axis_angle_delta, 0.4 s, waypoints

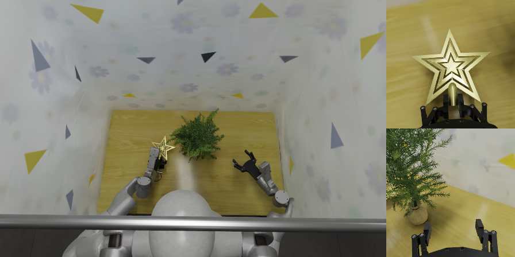R 362 -243 187, 78 60 -19, 61 -79 -1, 71. L 374 179 50, 70 -13 -70, -19 -98 -1, 15. Camera 72 -11 1331, 35 1 -93, 3 -100 0

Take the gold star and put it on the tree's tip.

right position: -8.6 7.0 -2.0; rotation: 0.16 0.19 0.97 15.2; gripper: 6.7
left position: -4.2 1.2 1.8; rotation: -0.34 -0.92 -0.18 15.8; gripper: 0.0
